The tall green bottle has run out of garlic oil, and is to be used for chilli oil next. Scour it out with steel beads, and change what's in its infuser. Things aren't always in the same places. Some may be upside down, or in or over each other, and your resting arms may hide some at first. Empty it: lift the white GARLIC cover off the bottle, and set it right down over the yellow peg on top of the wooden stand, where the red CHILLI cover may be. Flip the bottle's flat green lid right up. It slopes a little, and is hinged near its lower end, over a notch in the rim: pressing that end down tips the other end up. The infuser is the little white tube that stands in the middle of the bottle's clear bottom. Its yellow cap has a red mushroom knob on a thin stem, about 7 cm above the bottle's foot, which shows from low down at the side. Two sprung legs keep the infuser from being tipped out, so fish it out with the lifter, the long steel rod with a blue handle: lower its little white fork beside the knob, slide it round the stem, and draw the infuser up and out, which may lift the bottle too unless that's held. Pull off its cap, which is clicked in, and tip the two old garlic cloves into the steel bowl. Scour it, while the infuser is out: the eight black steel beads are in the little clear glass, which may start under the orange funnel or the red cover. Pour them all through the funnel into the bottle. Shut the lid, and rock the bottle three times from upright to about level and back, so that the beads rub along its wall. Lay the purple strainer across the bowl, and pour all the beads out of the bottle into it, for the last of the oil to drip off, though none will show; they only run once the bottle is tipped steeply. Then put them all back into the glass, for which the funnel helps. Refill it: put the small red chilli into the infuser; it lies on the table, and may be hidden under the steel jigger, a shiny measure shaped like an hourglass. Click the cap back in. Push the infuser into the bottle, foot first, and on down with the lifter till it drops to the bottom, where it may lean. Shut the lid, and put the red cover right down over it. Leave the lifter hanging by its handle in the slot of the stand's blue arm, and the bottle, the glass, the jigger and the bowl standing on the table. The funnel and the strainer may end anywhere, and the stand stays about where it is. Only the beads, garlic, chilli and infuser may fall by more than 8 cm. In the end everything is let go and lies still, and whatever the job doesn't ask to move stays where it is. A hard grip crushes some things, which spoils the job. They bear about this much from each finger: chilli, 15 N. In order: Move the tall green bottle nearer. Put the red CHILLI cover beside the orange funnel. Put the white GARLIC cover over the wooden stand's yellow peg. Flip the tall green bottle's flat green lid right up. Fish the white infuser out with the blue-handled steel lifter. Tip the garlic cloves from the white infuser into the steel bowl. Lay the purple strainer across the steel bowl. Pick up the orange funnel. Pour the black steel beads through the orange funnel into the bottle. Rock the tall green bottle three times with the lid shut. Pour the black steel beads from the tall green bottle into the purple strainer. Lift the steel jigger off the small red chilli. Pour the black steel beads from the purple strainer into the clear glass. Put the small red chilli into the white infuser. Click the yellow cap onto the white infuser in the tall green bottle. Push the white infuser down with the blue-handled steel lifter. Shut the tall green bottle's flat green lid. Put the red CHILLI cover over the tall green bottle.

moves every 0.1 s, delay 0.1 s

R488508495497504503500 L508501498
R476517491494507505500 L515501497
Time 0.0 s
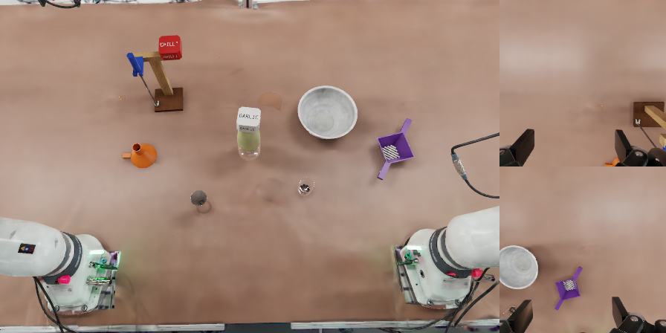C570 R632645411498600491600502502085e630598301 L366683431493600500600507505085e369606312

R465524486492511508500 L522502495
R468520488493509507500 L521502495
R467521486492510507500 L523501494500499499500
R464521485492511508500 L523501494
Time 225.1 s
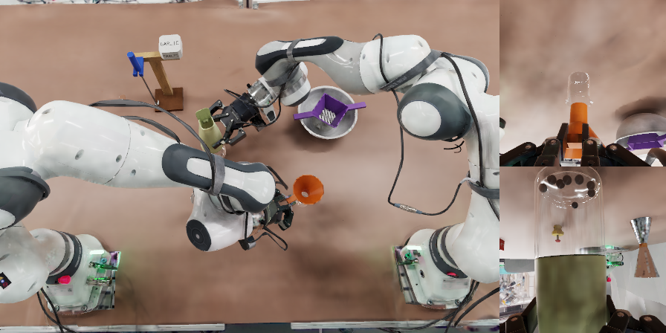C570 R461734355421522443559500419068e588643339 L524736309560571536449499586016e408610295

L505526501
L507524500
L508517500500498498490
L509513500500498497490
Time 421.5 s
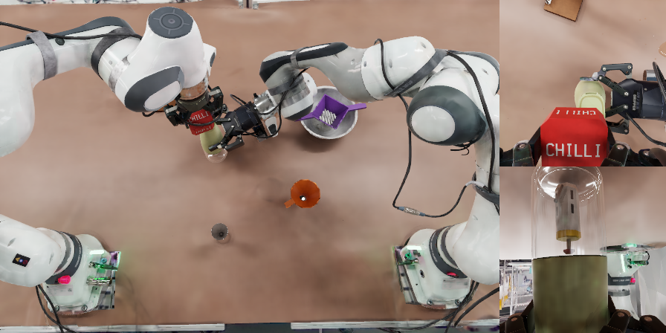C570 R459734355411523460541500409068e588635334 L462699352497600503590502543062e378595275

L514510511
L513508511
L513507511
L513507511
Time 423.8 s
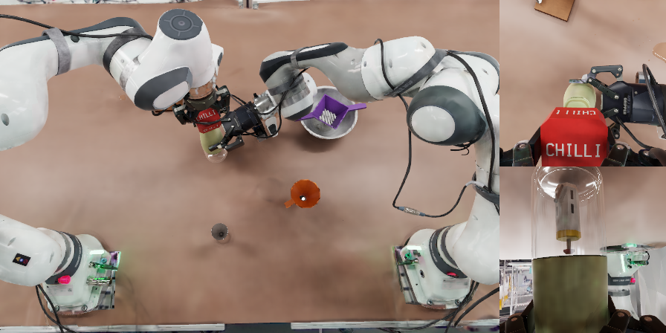C570 R459734355411523460541500409068e588635334 L466701355498600504590500543062e380596279

hold
hold
L499502499
hold
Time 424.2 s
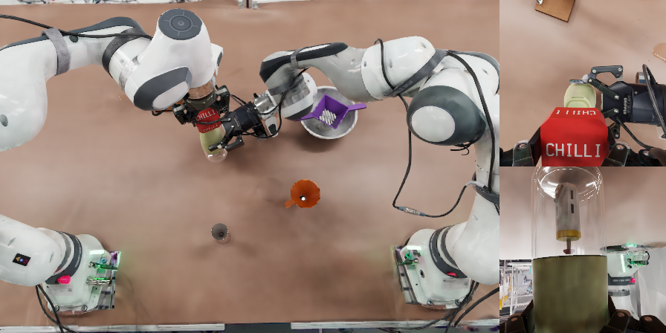C570 R459734355411523460541500409068e588635334 L466701355498600504590500543062e380596279

hold
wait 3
L501505501
L501510501500499500490
L501513502
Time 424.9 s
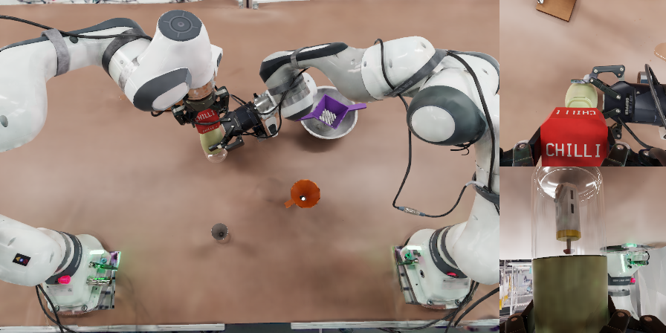C570 R459734355411523460541500409068e588635334 L465702354497600504590501543062e380596279

L502512503
L504512504
L505513504
L505514505501499499490
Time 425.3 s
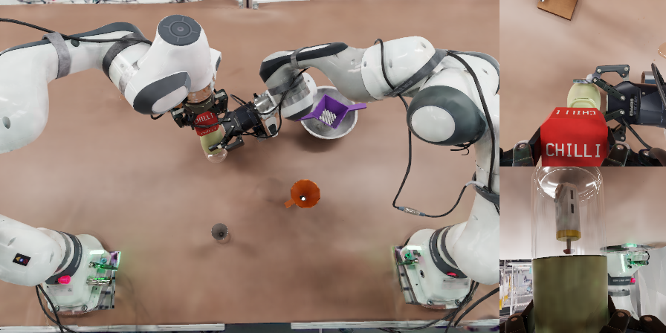C570 R459734355411523460541500409068e588635334 L464704354497600504590501543062e380596279

L506514505
L506514505
L506513505
L507511505
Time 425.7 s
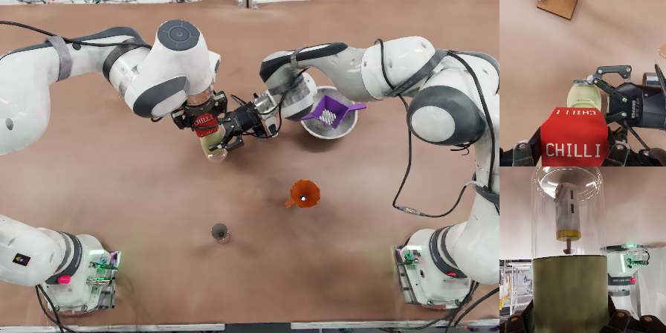C570 R459734355411523460541500409068e588635334 L464706354497600505590500544062e380596279

L507509505
L508508505
L508507505
L507507504
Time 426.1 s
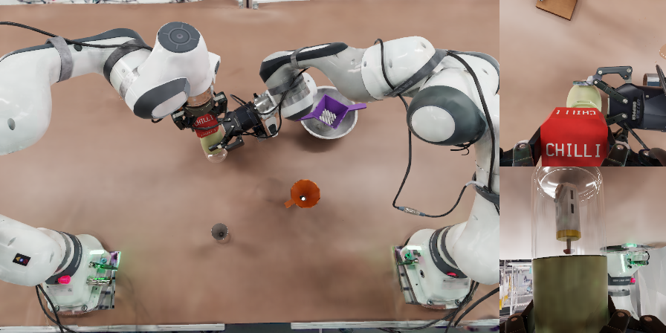C570 R459734355411523460541500409068e588635334 L464707355497600505590500544062e380596280

L506505503
L505501502
L505498501
L503496501
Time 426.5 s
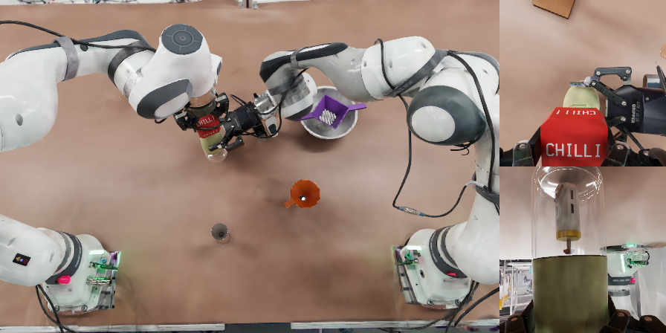C570 R459734355411523460541500409068e588635334 L465709355498600505590500544062e381596282

L501497500
L500498499
L498499498
L498500498
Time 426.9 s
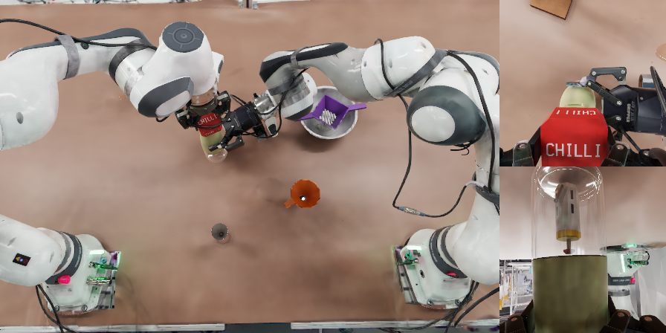C570 R459734355411523460541500409068e588635334 L466708356498600505590499544062e381596282

L498500498
L498500498
L498500498
hold
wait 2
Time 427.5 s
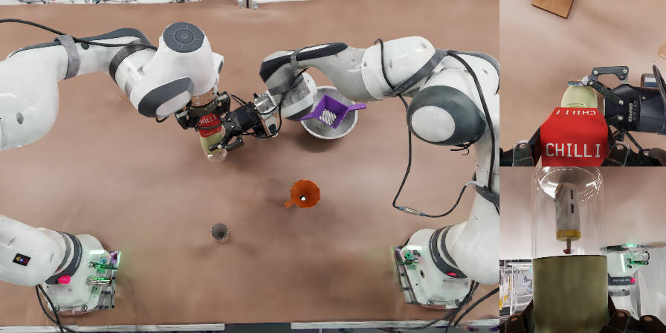C570 R459734355411523460541500409068e588635334 L466709355498600505590500544062e381596282

L497499506
L494499512
L494499513
L494499512
L496500508
L498501506
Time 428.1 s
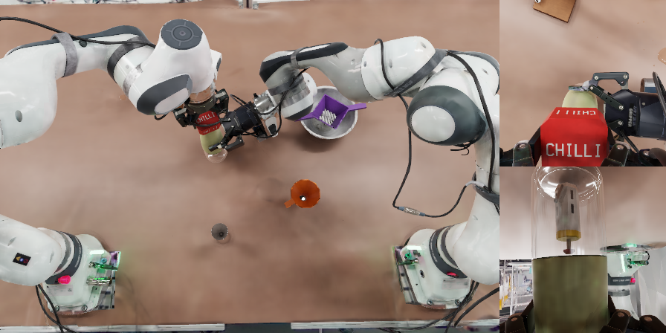C570 R459734355411523460541500409068e588635334 L465708357498600505589500545062e381596282

L498501505
L498503505
L499506504
L500508503
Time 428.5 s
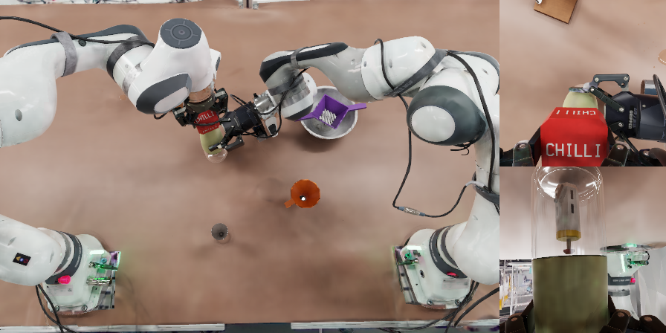C570 R459734355411523460541500409068e588635334 L464708358497600505589500545062e381596283

L500509503
L501510502
L502510502
L503511501
